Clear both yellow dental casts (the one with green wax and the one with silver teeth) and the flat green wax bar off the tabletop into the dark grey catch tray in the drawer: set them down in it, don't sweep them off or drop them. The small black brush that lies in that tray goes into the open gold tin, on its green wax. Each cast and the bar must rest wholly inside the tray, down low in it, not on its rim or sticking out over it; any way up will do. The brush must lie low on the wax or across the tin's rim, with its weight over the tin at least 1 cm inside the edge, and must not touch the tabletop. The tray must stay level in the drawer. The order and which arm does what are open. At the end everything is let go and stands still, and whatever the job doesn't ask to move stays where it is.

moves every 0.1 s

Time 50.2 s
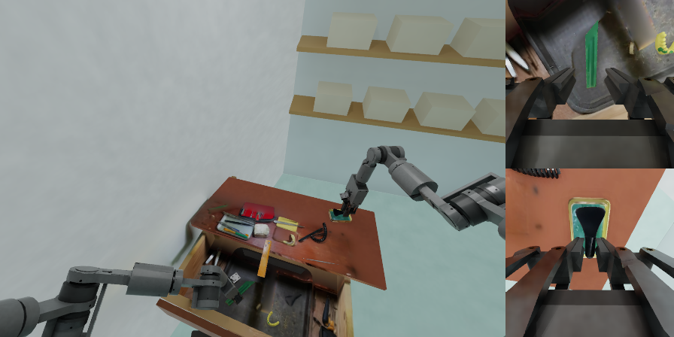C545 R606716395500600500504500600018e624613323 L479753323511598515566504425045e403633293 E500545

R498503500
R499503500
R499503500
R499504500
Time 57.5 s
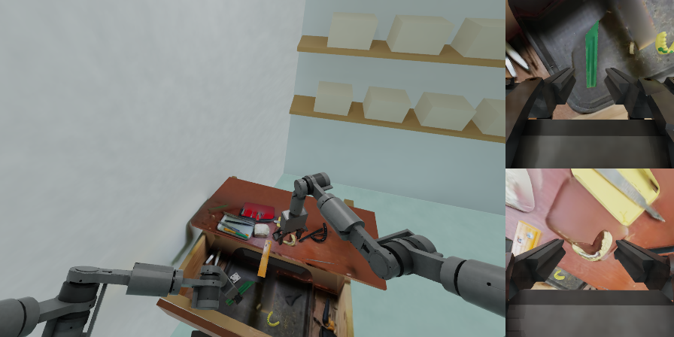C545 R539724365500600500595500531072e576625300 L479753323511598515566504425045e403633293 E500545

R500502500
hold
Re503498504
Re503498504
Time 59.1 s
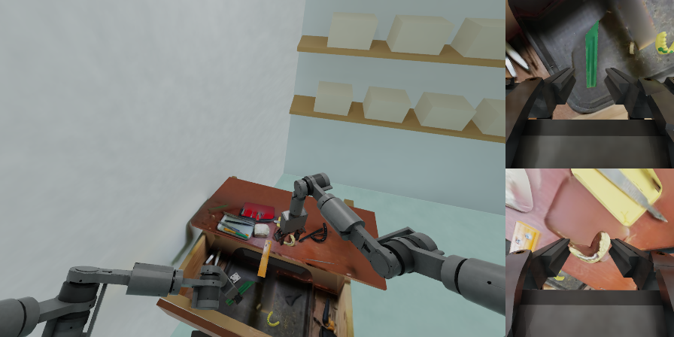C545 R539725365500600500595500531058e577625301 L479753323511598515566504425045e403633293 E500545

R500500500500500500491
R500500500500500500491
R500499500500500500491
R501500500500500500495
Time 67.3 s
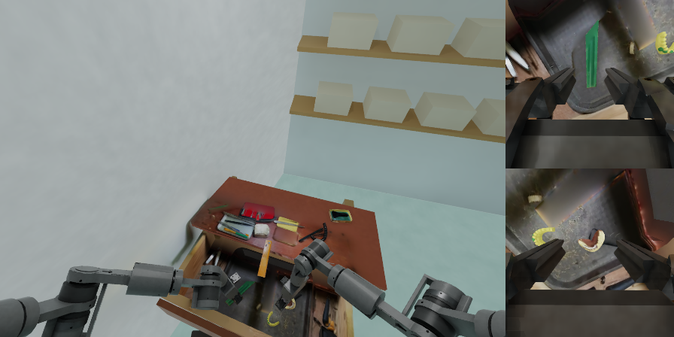C545 R537756317499600501576500565073e591642270 L479753323511598515566504425045e403633293 E500545

R501489500
R500488500
R500493500
Re504500504
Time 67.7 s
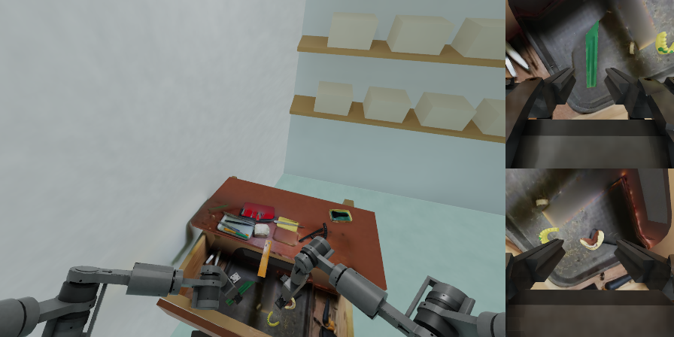C545 R536752316499600501576500565073e592642269 L479753323511598515566504425045e403633293 E500545

Re504500504
hold
hold
hold
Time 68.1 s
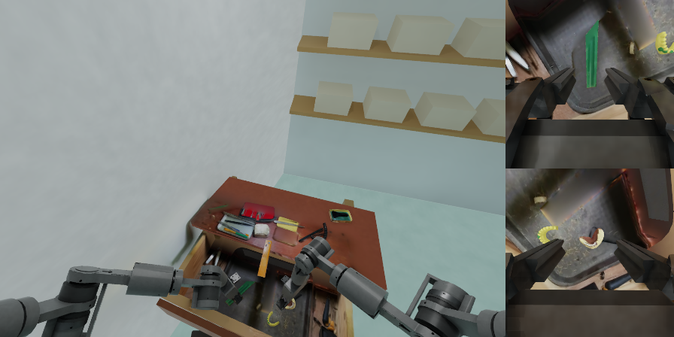C545 R537752316499600500576500565073e593642269 L479753323511598515566504425045e403633293 E500545

hold
hold
hold
hold
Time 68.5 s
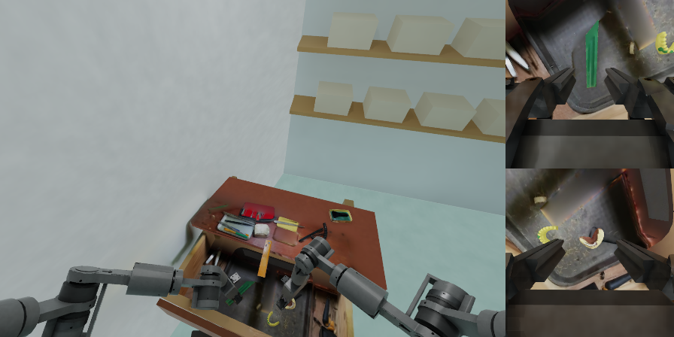C545 R537752316499600500576500565073e593642269 L479753323511598515566504425045e403633293 E500545

hold
hold
hold
hold
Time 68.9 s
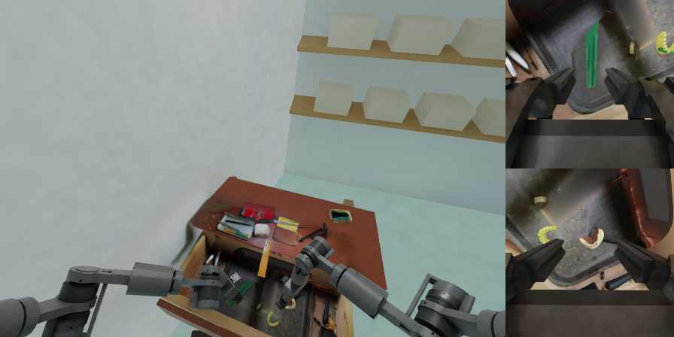C545 R537752316499600500576500565073e593642269 L479753323511598515566504425045e403633293 E500545

hold
hold
hold
hold
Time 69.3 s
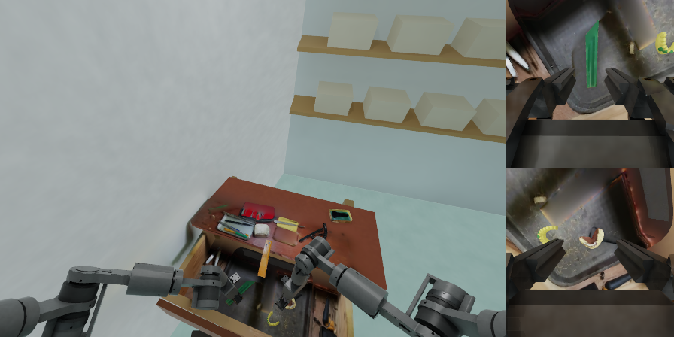C545 R537752316499600500576500565073e593642269 L479753323511598515566504425045e403633293 E500545

done
